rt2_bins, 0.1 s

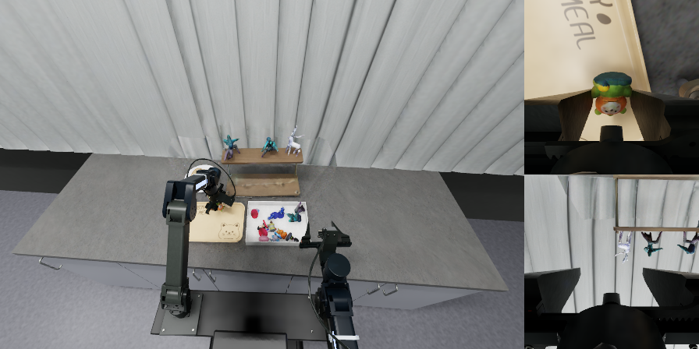R 244 -236 276, 100 3 -6, -3 100 -1, 84. L 449 205 53, 2 -4 -100, 95 -31 3, 39. Camera -107 -34 987, 63 2 -77, 2 -100 0

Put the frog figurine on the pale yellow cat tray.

0 128 128 128 128 128 128 0 128 129 125 128 128 128 255
